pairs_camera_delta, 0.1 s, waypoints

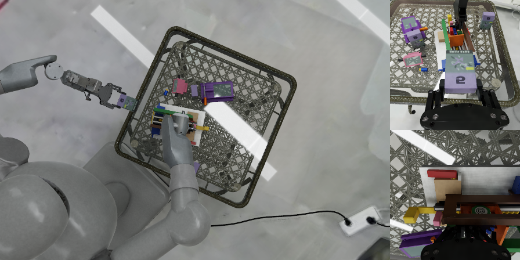R -47 -11 1406, 2 0 100, -98 -19 2, 5. L -297 -119 1326, 82 35 46, -35 93 -9, 50. Camera 1491, 0 -10 -99

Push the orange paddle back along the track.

R: position x=+4 y=+2 z=+1 rotation rx=-0.3 ry=+0.0 rz=+0.7 grip=-5 | L: position x=+0 y=+0 z=+0 rotation rx=+0.0 ry=+0.0 rz=+0.1 grip=-43
